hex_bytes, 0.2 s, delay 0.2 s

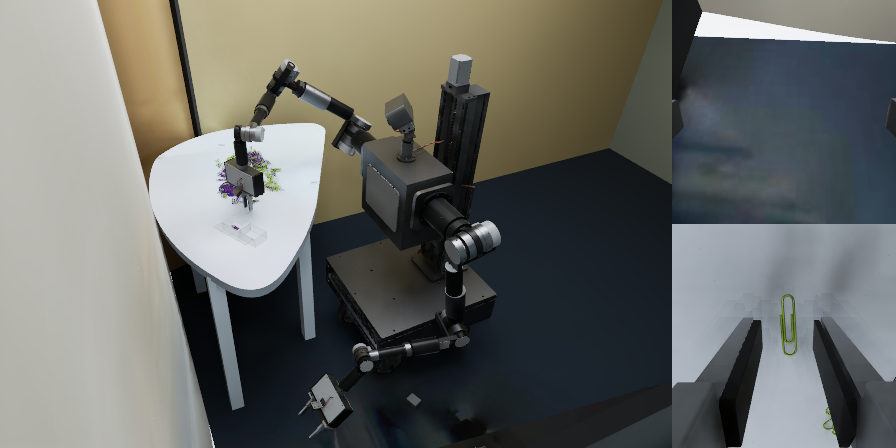R -318 1081 1511, 0 100 0, -76 0 65, 20. L -96 1584 955, -66 68 -30, -43 -2 90, 82. Base. Head -31 33. Camera 1114, 0 61 79, 100 0 0

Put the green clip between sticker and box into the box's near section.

7F98048048048017F0BEB800800800800800800006800800800800800
